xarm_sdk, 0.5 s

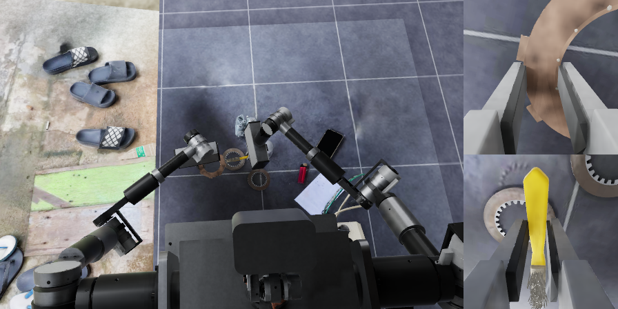R 492 -27 105, 4 18 -98, -99 -13 -7, 10. L 461 159 108, 0 -1 -100, 14 -99 1, 17. Camera -6 54 1491, 34 -1 -94, -6 -100 -1
right.set_servo_cartesian([491.9, -26.6, 105.2, -176.0, 10.2, -81.7])
right.set_gripper_position(103)
left.set_servo_cartesian([460.5, 158.7, 108.2, 179.4, 0.1, 7.9])
left.set_gripper_position(172)

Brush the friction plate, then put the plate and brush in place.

right.set_servo_cartesian([537.2, -126.9, 136.2, -176.1, 10.8, -87.9])
right.set_gripper_position(0)
left.set_servo_cartesian([458.6, 159.9, 106.6, 179.6, 0.3, 8.1])
left.set_gripper_position(0)
